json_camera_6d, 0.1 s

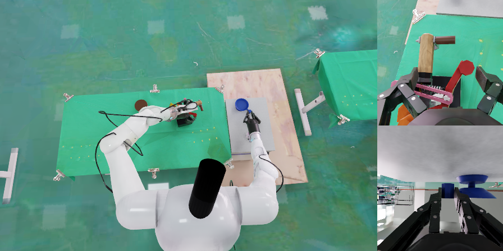R 439 -92 1470, 7 -67 74, -100 -8 2, 23. L 27 -93 1290, 49 -12 86, 32 95 -5, 96. Camera 1415, 0 -30 -95
{"right": {"position": [0.439, -0.092, 1.470], "rotation": [-0.049, 0.738, 0.673, -0.996, -0.084, 0.019], "gripper": 0.023}, "left": {"position": [0.027, -0.093, 1.290], "rotation": [0.809, -0.303, -0.504, 0.321, 0.946, -0.053], "gripper": 0.096}}

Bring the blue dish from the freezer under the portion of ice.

{"right": {"position": [0.434, -0.093, 1.470], "rotation": [-0.044, 0.738, 0.674, -0.997, -0.077, 0.019], "gripper": 0.000}, "left": {"position": [0.027, -0.092, 1.290], "rotation": [0.809, -0.303, -0.504, 0.322, 0.945, -0.052], "gripper": 0.096}}
